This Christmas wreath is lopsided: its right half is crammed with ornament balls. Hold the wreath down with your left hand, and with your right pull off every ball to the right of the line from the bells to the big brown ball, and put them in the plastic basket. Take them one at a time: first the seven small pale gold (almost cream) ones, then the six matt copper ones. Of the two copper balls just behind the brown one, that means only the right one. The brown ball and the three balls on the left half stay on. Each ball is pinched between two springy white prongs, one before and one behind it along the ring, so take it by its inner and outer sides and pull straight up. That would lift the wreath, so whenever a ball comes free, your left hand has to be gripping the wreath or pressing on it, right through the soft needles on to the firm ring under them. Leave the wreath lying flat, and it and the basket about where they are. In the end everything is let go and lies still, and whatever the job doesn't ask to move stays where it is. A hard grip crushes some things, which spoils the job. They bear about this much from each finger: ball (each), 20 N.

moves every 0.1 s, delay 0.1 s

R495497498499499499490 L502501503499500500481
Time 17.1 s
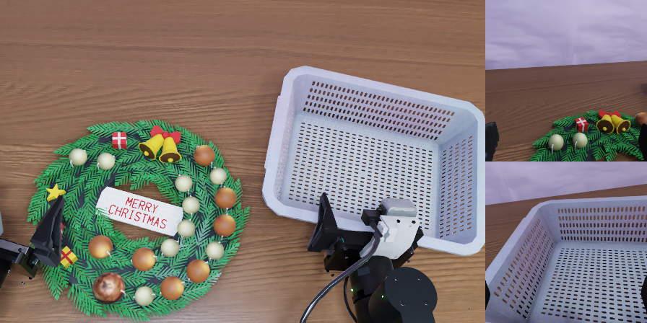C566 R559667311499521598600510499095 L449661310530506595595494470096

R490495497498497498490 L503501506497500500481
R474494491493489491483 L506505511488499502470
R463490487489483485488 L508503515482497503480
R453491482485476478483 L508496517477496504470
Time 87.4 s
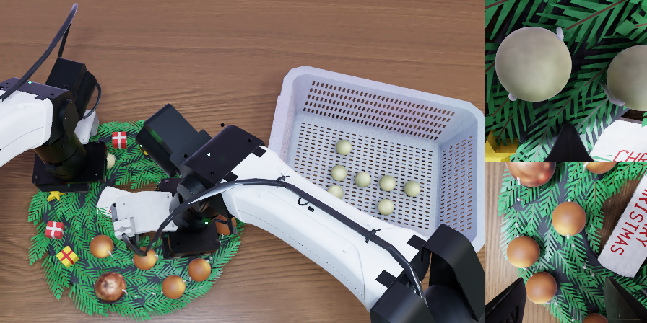C566 R491685297472595488480506598049 L460704326510599496599490504000

R484522500505505501500 L497513498
R490512502505504501500 L497513498
R495508502504503500500 L498513498
R500506501503502499500 L497513498
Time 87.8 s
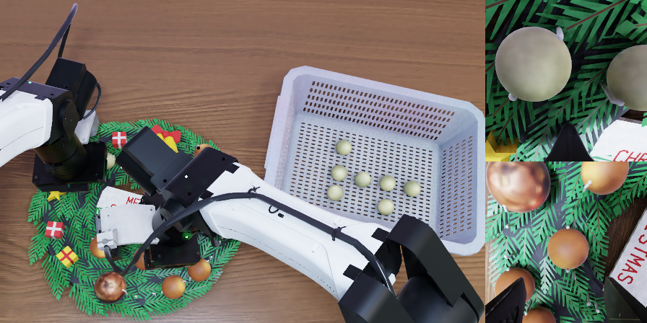C566 R488689297470595491483504598049 L460704326510599496599490504000

R502506500502502498500 L497513498
R503506499502501498500 L497513498
R503506499502501498500 L498513498
R503505498 L498513498
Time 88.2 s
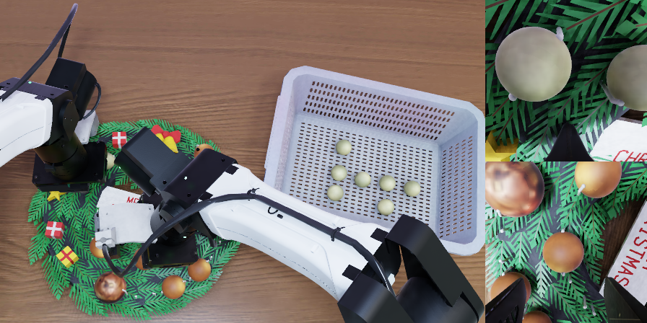C566 R488690297470595493484503599049 L460704326510599496599490504000

R501502499 L497513498
L497513498
R499498501 L497513498
L497513498
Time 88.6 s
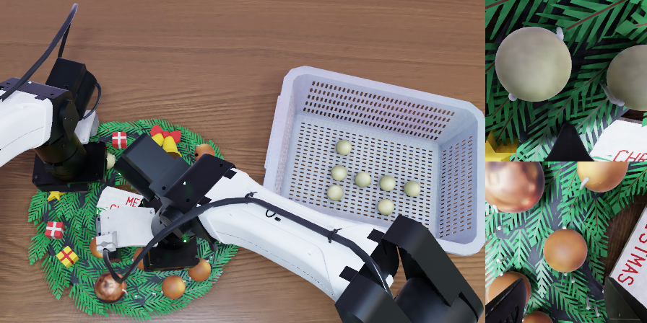C566 R488691297471596494484502599049 L460704326510599496599490504000

L497513498
L497513498
L498513498
L498513498
L498513498
L497513498
R498504499 L497513498
R495510498 L497513498
R492520498 L497513498
R490529498 L497513498
R490532499 L497513498
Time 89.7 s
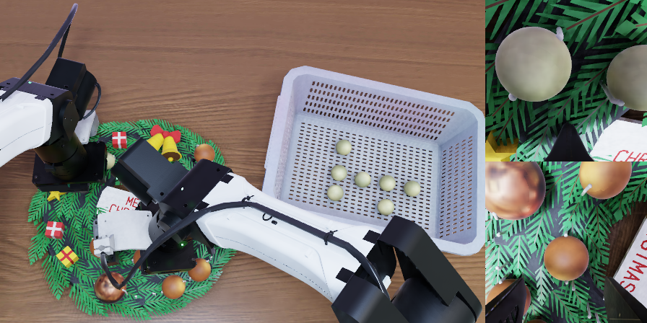C566 R486693296470595494484501599049 L460704326510599496599490504000

R491530500 L498513498
R493521502500501500495 L498513498
R494514504501501500495 L498513498
R497510503500501500494 L497513498
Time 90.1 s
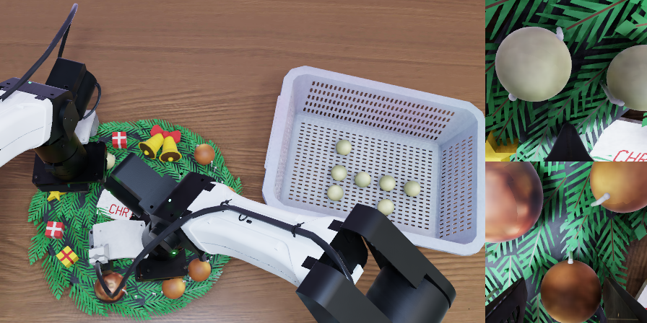C566 R484700296471595493484502599047 L460704326510599496599490504000

R499508502500501499494 L497513498
R500507500499501499494 L497513498
R501508500499501498494 L497513498
R501508500499501498494 L497513498
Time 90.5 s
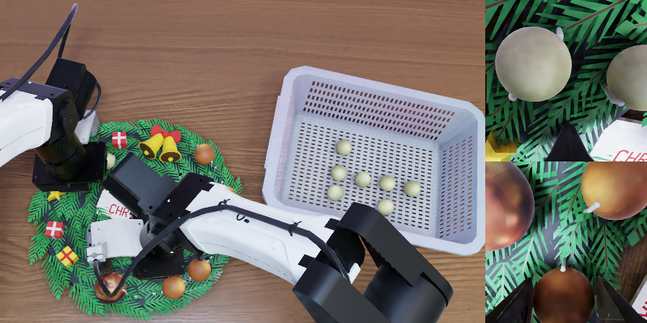C566 R483701296470595494484501599039 L460704326510599496599490504000

R502507499499500498494 L497513498
R501503500500500499494 L497513498
R501501500500500500494 L498513498
R500501500500500500495 L498513498
